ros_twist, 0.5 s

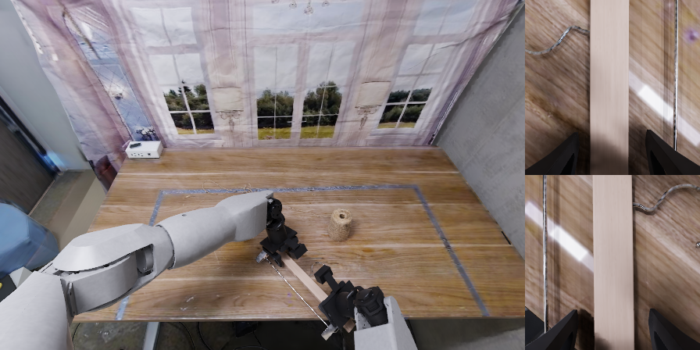R 398 -131 18, 34 27 -90, 63 -77 0, 53. L 531 -15 17, -32 -28 -91, -65 76 0, 52. Base. Camera 157 59 814, 68 0 -73, 0 -100 0

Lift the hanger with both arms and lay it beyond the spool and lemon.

right_twist: {linear: {x: 0.002, y: 0.000, z: 0.001}, angular: {x: 0.00, y: 0.01, z: 0.02}}
right_gripper: {position: 0.025}
left_twist: {linear: {x: 0.000, y: -0.002, z: -0.001}, angular: {x: 0.00, y: 0.00, z: 0.00}}
left_gripper: {position: 0.024}
cmd_vel: {linear: {x: 0.000, y: 0.000}, angular: {z: 0.000}}
